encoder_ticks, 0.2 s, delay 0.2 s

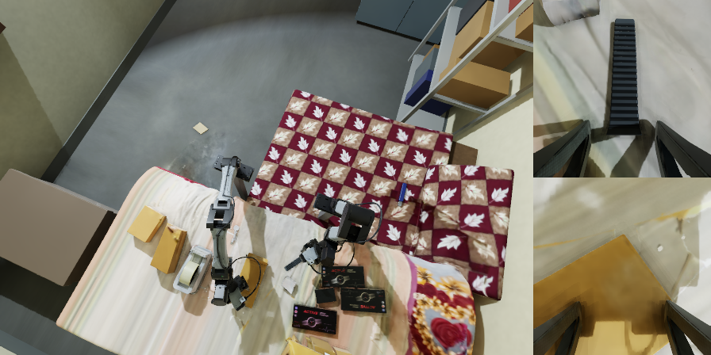R joints 21 157 124 -27 -25 -32, 551 -1 52, 28 55 -79, 87 -50 -4, 74. L joints 4 107 16 31 22 33, 269 234 35, 48 -35 -80, -58 -81 0, 60. Camera 326 39 1331, -27 -11 -96, -37 93 0
2281,3836,3462,1737,1767,1681,74,2089,3263,2225,2399,2298,2426,60

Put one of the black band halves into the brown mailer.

2279,3843,3457,1728,1767,1686,73,2084,3288,2231,2419,2297,2421,59
